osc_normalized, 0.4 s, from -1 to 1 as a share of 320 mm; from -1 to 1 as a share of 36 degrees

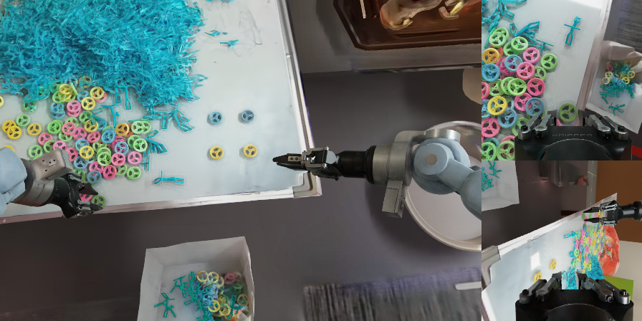R 498 -78 100, 28 86 -43, 4 44 90, 21. L 487 292 12, 9 -33 -94, -97 -26 0, 33. Camera 134 39 1158, 33 -4 -94, -11 -99 0

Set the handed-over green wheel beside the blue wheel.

[0.000, 0.000, 0.000, 0.000, 0.000, 0.000, 0.58, 0.000, 0.000, 0.015, 0.000, 0.000, 0.000, 0.64]
